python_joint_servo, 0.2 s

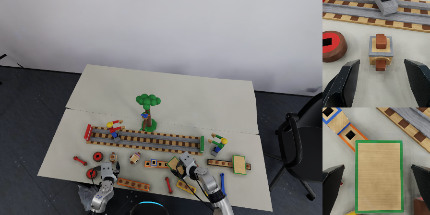R joints -40 -55 18 -13 53 60 27, 299 -98 55, 36 63 -69, 74 -64 -20, 78. L joints 2 33 11 -35 -51 48 31, 283 235 38, 85 14 -50, 16 -99 1, 53. Camera 49 -21 1073, 49 3 -87, 9 -100 1
right.servo_j([-0.690, -0.952, 0.318, -0.221, 0.918, 1.054, 0.464])
right.gripper.move(0.078)
left.servo_j([0.033, 0.581, 0.193, -0.607, -0.884, 0.834, 0.541])
left.gripper.move(0.053)

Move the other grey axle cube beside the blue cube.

right.servo_j([-0.703, -0.926, 0.336, -0.200, 0.897, 1.041, 0.459])
left.servo_j([0.013, 0.589, 0.183, -0.568, -0.868, 0.820, 0.515])
left.gripper.move(0.051)
